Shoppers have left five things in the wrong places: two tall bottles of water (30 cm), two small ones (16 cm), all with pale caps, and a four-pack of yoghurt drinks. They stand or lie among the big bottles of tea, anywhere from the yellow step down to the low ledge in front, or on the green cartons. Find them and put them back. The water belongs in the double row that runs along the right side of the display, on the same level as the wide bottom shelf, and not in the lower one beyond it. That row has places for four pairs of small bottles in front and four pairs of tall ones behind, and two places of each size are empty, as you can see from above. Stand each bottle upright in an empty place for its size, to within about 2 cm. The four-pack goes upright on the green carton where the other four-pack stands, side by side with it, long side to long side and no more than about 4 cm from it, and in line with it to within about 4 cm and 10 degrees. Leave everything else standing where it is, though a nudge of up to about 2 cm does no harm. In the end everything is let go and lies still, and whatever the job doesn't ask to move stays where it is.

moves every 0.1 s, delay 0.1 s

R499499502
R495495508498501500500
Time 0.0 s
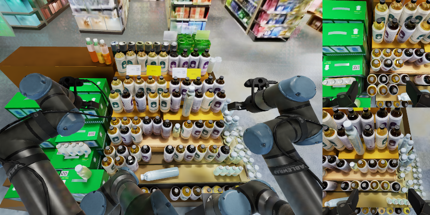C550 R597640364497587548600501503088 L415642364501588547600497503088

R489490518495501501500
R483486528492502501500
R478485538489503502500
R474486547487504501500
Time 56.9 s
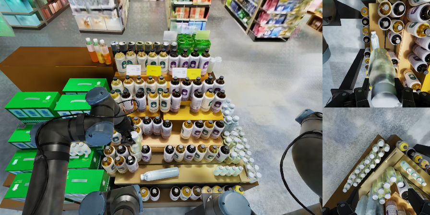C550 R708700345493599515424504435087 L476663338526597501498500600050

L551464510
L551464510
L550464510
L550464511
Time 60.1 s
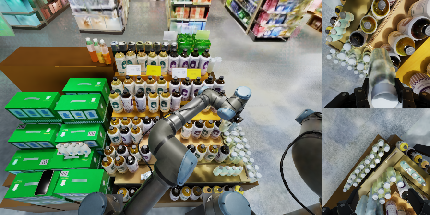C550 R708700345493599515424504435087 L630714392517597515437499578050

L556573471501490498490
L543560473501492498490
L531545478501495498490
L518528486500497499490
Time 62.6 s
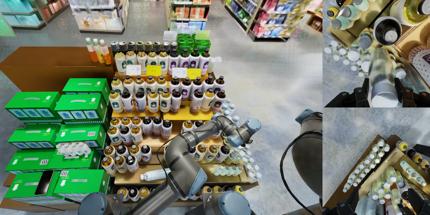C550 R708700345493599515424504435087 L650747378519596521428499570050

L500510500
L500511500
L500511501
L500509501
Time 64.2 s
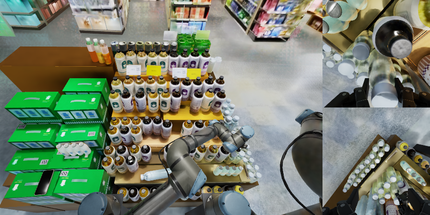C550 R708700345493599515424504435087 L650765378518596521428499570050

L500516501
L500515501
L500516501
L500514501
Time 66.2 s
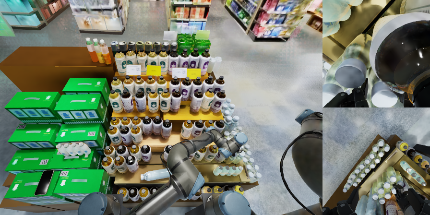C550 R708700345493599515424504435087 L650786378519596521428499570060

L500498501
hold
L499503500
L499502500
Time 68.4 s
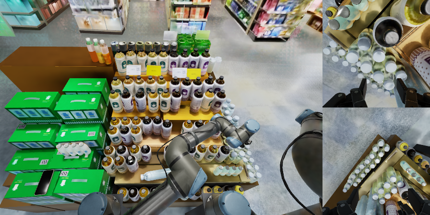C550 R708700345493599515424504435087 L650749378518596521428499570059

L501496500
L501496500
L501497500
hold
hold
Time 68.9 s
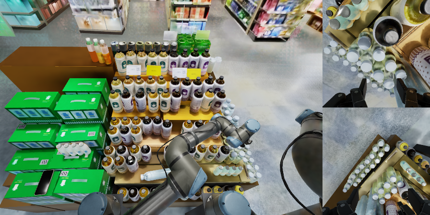C550 R708700345493599515424504435087 L650748378519596521428499570059

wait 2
L500503495500503501500
L499512482500510504500
L496524464500519508500
L493534447500528512500
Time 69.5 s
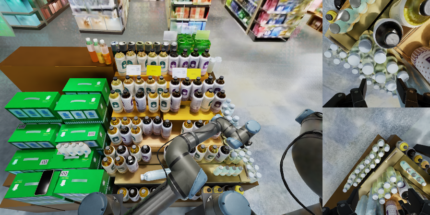C550 R708700345493599515424504435087 L649752373516597519436496577059

L488539437500533514500
L484541432499536514500
L481539433498536514500
L480534439497533512500
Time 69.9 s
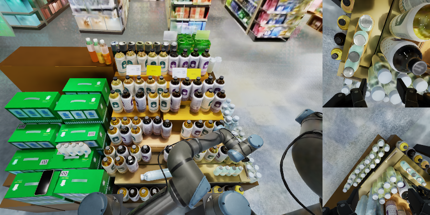C550 R708700345493599515424504435087 L643766349506599513476489596059

L482527450498527510500
L486518468498518506500
L494508486499508503500
L498502497
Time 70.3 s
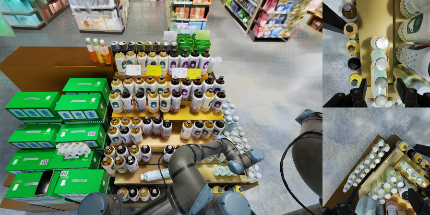C550 R708700345493599515424504435087 L638773336500599510503490599059

hold
L499502499
L499502499
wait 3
L500504500
L500507501
L500512501
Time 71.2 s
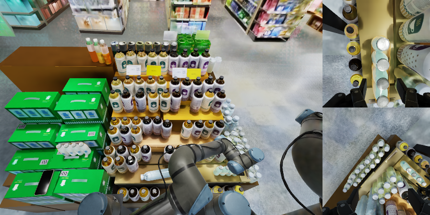C550 R708700345493599515424504435087 L638774336500599510503490599059

L500515502
L500518502501500499500
L500518502
L499519502
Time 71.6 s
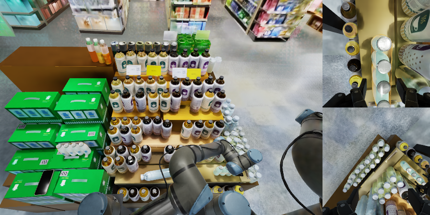C550 R708700345493599515424504435087 L638779336501599511503489599059

L499518502
L500517503
L500517503
L499518503
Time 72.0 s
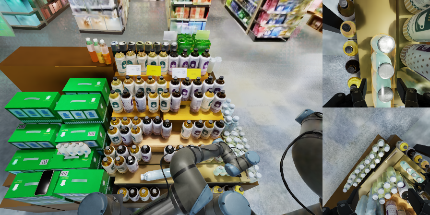C550 R708700345493599515424504435087 L638785336501599511503489599059

L499517503
L499517504
L500517504
L500515503
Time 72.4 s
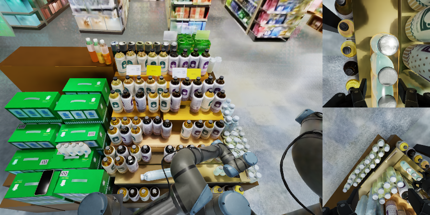C550 R708700345493599515424504435087 L638790337501599511503489599059

L500512503
L499511503
L499510503
L499508502
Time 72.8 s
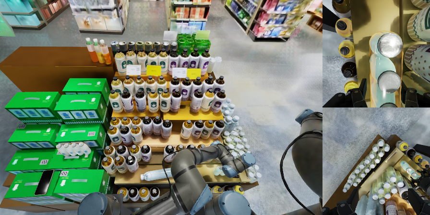C550 R708700345493599515424504435087 L638794337501599511503489599059

L500505502
L499503501
L499502501500500500460
L499502501500500500460
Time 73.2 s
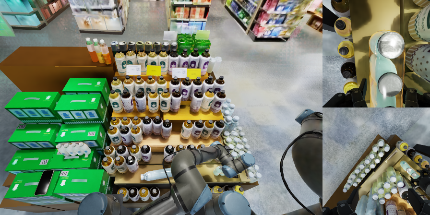C550 R708700345493599515424504435087 L638796337501599511503489599059

L500500502500500500460
L500500501499500500460
L500500501500500500460
L500500501500500500460
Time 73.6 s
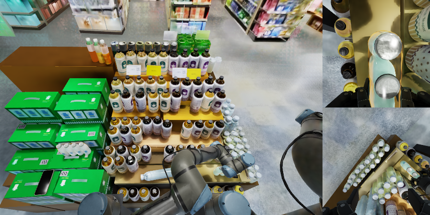C550 R708700345493599515424504435087 L638796337501599510503490599046

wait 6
L500498500
L500496500
L500489500
L500482500
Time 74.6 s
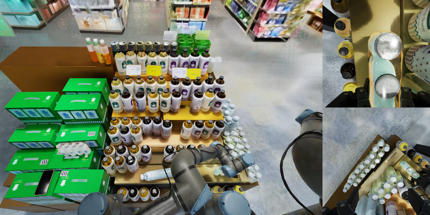C550 R708700345493599515424504435087 L638796338500599510503490599046

L493463500
L485449501
L469446501
L460452503
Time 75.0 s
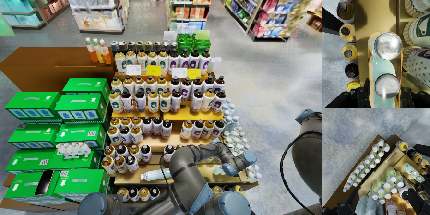C550 R708700345493599515424504435087 L634784337500599510503490599046

L451460502
L451460502
L450460502
L450460502
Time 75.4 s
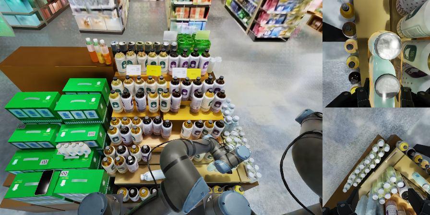C550 R708700345493599515424504435087 L617770338500599510503490599046

L450461502
L450461502
L450461501
L450461502
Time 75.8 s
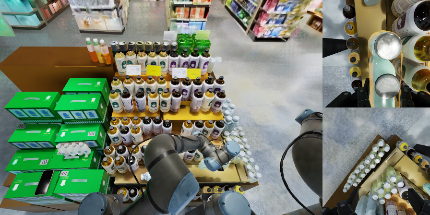C550 R708700345493599515424504435087 L596755338500599510503490599046

L450462502
L450462502
L450462501
L449462501
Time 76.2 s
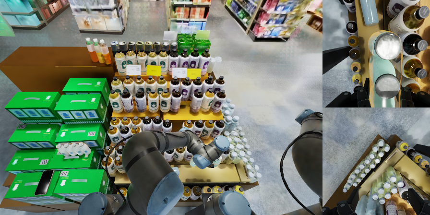C550 R708700345493599515424504435087 L580744339500599510503490599046

L449462501
L449462501
L449462501
L448463501
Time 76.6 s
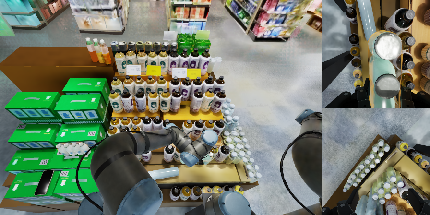C550 R708700345493599515424504435087 L559729340500599510503490599046

L449463501
L449464500
L451465500
L452466500
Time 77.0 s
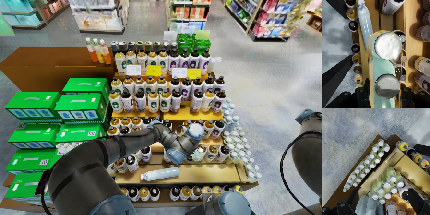C550 R708700345493599515424504435087 L540716340500599510503490599046

L464474501
L474481501
L488491500
L494495500
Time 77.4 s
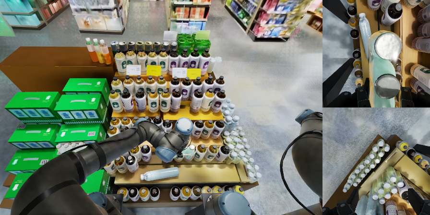C550 R708700345493599515424504435087 L530709341501599510503489599046

hold
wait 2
L497500502
L489501508
L476502517
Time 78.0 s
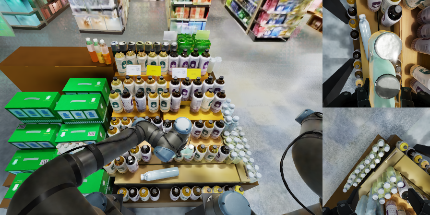C550 R708700345493599515424504435087 L529709341501599510503490599046

L462503526500499501490
L450504533499498501490
L439505536
L427507535499498500490
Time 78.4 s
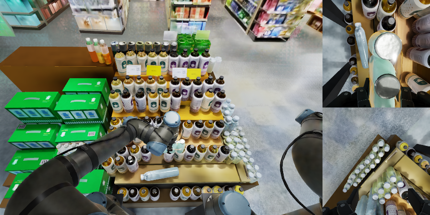C550 R708700345493599515424504435087 L512710353500600509502491600046

L418508532499498500490
L410509529499497500490
L405510523
L401511514500497500490
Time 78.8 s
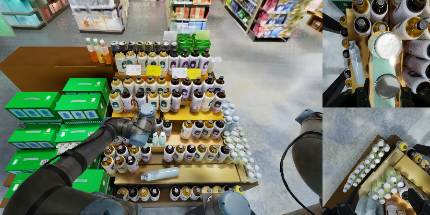C550 R708700345493599515424504435087 L485713363499600508499492600046

L400511505
L401512496500497500490
L405513487500497500490
L410514479500496500490
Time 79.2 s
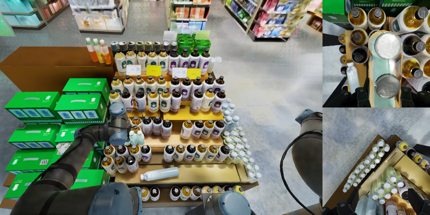C550 R708700345493599515424504435087 L449717366499600508496492600046

L417513473500497500490
L424513468501497499490
L434513465
L442512464501498500490
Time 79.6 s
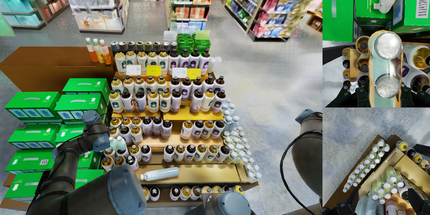C550 R708700345493599515424504435087 L415723355500600509491491599046

L452511465501498500490
L459510467
L468510471501498500490
L475508476
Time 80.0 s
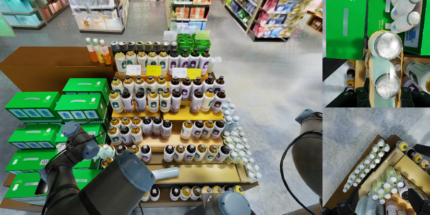C550 R708700345493599515424504435087 L399727343500600509489491599046

L483506482
L490503489501499500490
L496501496
hold
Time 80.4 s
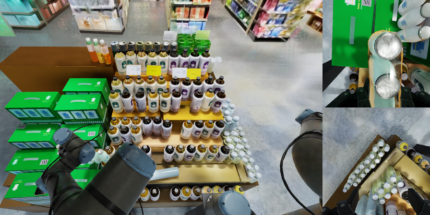C550 R708700345493599515424504435087 L395728338499599510488490599046

hold
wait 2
L491499503
L467498509
L434499515
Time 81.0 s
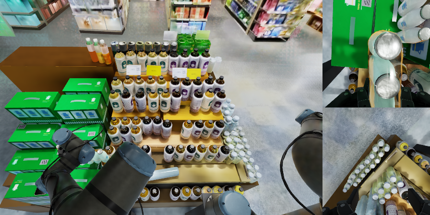C550 R708700345493599515424504435087 L391728339499599510488490599046

L408504516
L400512512
L410518507
L438516503
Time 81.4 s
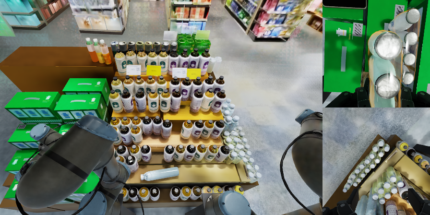C550 R708700345493599515424504435087 L357731345499599510488489599046

L471509500
L493502499
hold
hold
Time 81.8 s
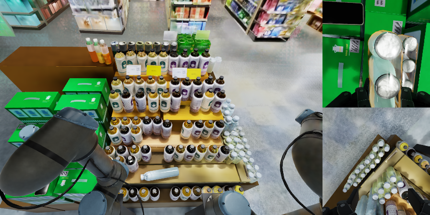C550 R708700345493599515424504435087 L350733345499599510488490599046

hold
L500503499
L500506499500501500490
L500512498500502500490
L500515498500503500490
L499517497
L499517498500502500490
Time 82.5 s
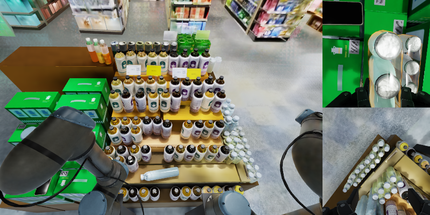C550 R708700345493599515424504435087 L350738345499599511491489599046

L500517498
L501517498500502500490
L501517499
L500517499
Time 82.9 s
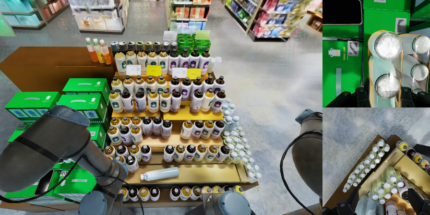C550 R708700345493599515424504435087 L349744344499599511493489599046

L500512500
L501510500
L501508500
L501509499
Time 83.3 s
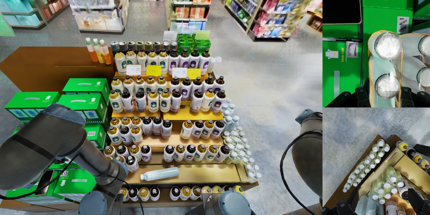C550 R708700345493599515424504435087 L349748344499599511493489599046

L501507500
L501504500
L501502500
L501501500500500500514
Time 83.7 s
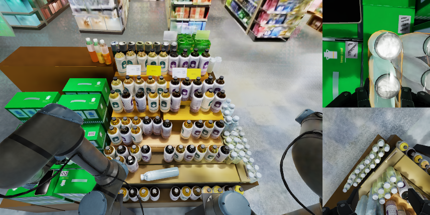C550 R708700345493599515424504435087 L349749344499599511492489599046

L501501500500500500512
L501501500500500500512
L501501500499500499508
hold
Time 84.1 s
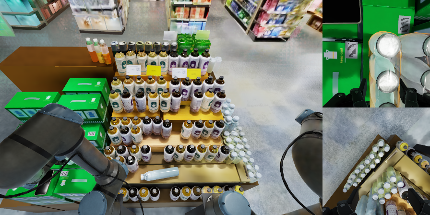C550 R708700345493599515424504435087 L349749344499599511492489599059

hold
hold
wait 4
L501494500
L500488500
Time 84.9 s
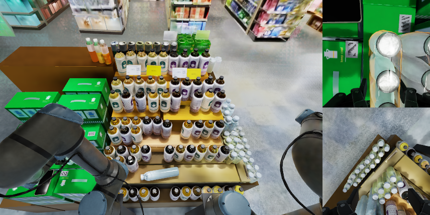C550 R708700345493599515424504435087 L350749344500600510492490599058

L498471498501500501530
L495458495501500501530
L486452483501500501530
L477455472500500500517
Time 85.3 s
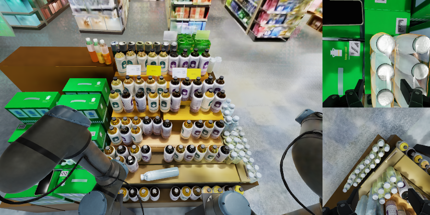C550 R708700345493599515424504435087 L349739343500599510493490599077

L475467470
L479474475
L489488487
L495493494
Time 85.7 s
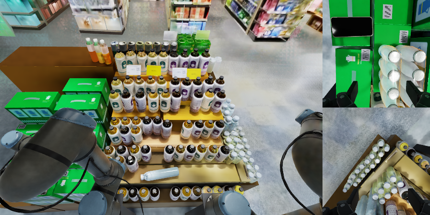C550 R708700345493599515424504435087 L341728334500599510493490599088

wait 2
R497501502
R491505509499499500500
R480510519498498501500
R468515530497496502500
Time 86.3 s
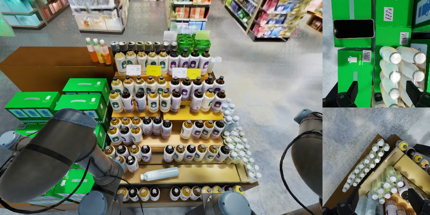C550 R706701347493599514424504435087 L341727333500599510493490599088

R455521538495495502500
R443525543494493502500
R432529545493492502500
R422532545492491502500
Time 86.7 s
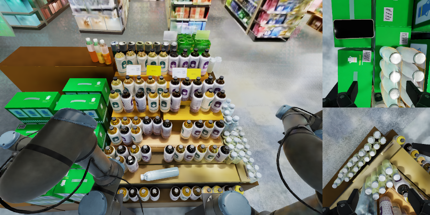C550 R686709364489599506430497429087 L340727333500599510493490599088

R413534543490491501500
R404536539489490500500
R397537531489489499500
R392538522489488498500
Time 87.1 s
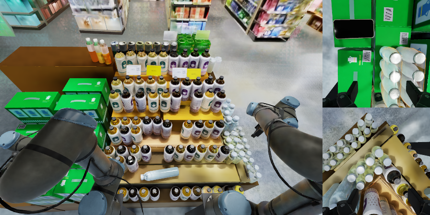C550 R653722379488599492440486421087 L341727333500599510493490599088

R390537511489488496500
R390537501490487494500
R393536490490487493500
R397535480491486492500
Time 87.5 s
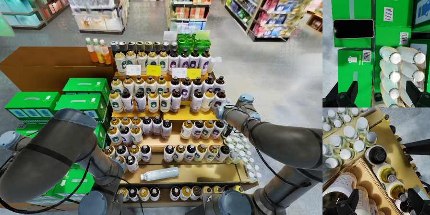C550 R618733382495598479450480416087 L341727333500599510493490599088

R404533471492486490500
R411531463494486489500
R421528458495486488500
R431526454496486488500
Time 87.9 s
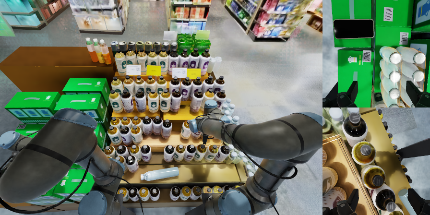C550 R583745372512595470463476410087 L341727333500599510493490599088

R441523452498487488500
R451521452499487489500
R460518454501488489500
R468516457501488490500
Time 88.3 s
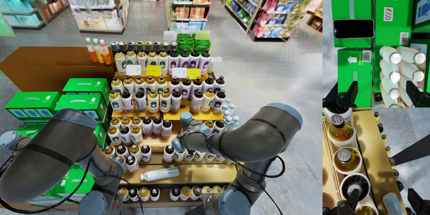C550 R560754354532590471477478405087 L341727333500599510493490599088

R475513461502490491500
R481511466502491492500
R486509471503492493500
R490507477503493495500
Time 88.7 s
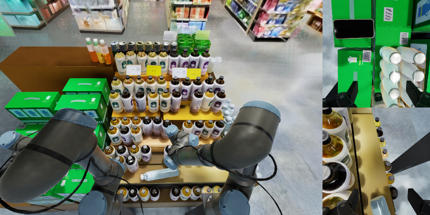C550 R551758341545587478486483402087 L341727333500599510493490599088

R494505483502495496500
R497503490501497498500
R499502496
hold
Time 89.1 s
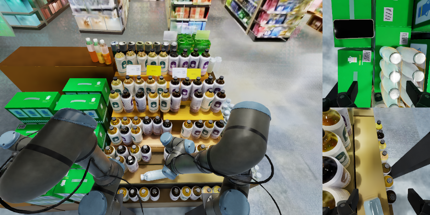C550 R550760337549585482490485402087 L341727333500599510493490599088

hold
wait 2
R494503501501499499500
R478512504502496497500
R456526506504492494500
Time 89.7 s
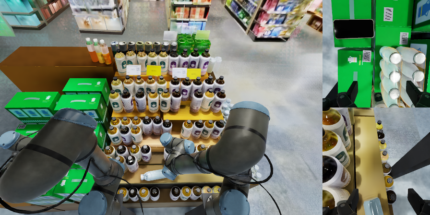C550 R548761337550585483491486401087 L341727333500599510493490599088

R439541506506489493500
R430553501507487492500
R430560494508486492500
R437561488508486493500
